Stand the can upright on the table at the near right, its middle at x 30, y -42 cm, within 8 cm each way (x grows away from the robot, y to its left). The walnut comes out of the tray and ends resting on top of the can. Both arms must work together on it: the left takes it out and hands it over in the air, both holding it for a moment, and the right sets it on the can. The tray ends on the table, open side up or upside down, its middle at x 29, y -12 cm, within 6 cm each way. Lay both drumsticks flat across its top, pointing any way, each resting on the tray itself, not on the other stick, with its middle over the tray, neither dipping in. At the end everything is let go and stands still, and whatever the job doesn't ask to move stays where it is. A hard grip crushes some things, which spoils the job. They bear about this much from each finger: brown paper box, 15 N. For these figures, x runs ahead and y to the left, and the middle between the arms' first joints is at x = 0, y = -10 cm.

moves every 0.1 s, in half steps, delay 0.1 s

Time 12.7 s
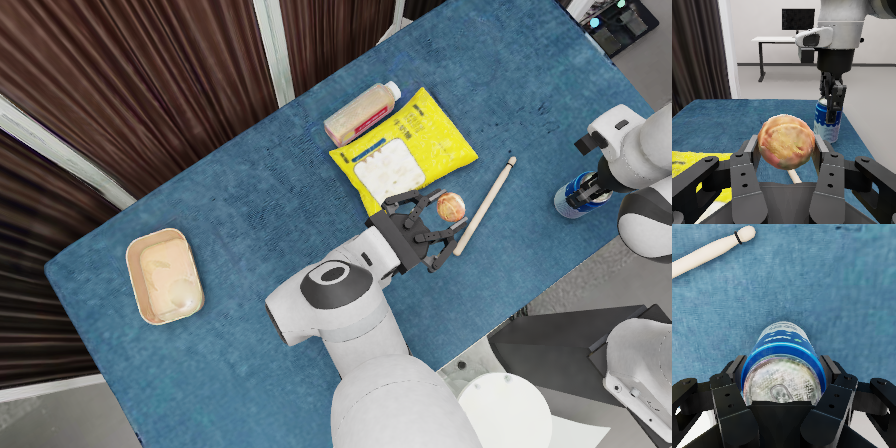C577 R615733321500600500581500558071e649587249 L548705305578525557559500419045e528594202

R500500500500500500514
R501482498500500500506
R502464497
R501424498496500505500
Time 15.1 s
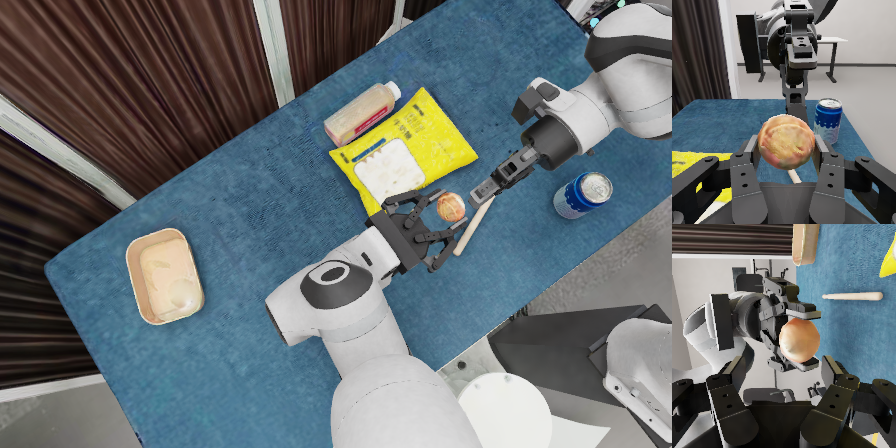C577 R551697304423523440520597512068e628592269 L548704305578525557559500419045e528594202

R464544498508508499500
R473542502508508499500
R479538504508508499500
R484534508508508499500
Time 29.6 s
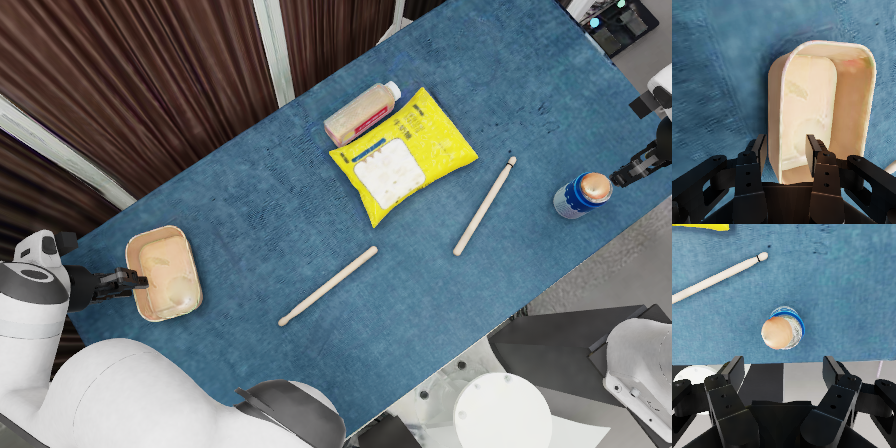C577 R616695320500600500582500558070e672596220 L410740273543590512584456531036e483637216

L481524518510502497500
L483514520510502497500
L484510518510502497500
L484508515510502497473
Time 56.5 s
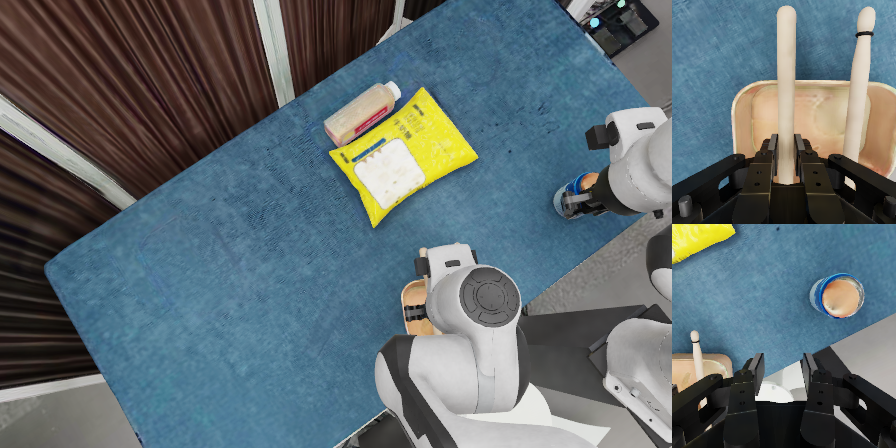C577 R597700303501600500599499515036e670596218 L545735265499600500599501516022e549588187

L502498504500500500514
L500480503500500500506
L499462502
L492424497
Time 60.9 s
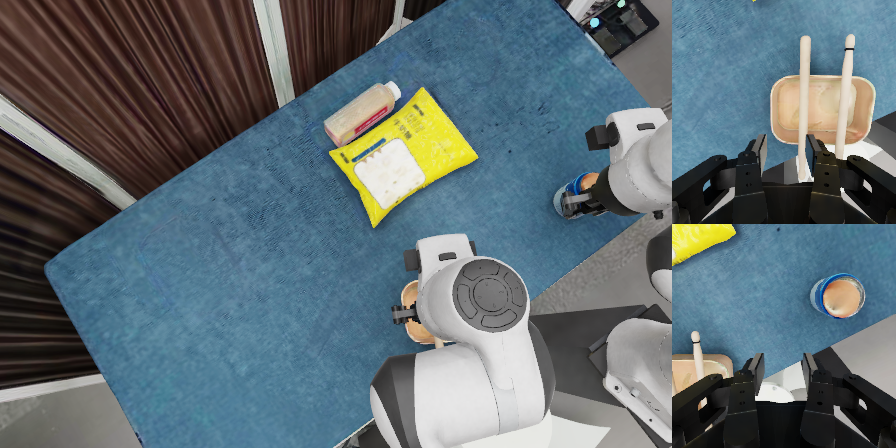C577 R597700303500600500599500514036e671596218 L538708263500600500599500516036e559589160

done
